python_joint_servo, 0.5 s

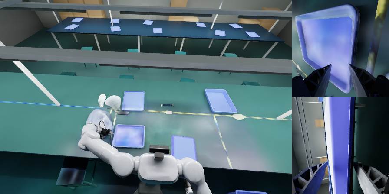R joints 21 63 -96 -86 116 0 61, 72 -304 9, 97 6 -25, -26 3 -97, 45. L joints -15 -25 82 -59 69 -31 64, 335 440 87, 15 -63 -76, -4 76 -64, 32. Camera -122 73 1276, 64 3 -77, 6 -100 1
right.servo_j([0.361, 1.095, -1.674, -1.506, 2.020, -0.002, 1.061])
right.gripper.move(0.045)
left.servo_j([-0.268, -0.437, 1.424, -1.036, 1.207, -0.546, 1.117])
left.gripper.move(0.032)

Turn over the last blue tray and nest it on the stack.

right.servo_j([0.367, 1.091, -1.672, -1.510, 2.025, -0.001, 1.048])
right.gripper.move(0.035)
left.servo_j([-0.410, -0.361, 1.506, -1.049, 1.274, -0.585, 1.143])
left.gripper.move(0.049)
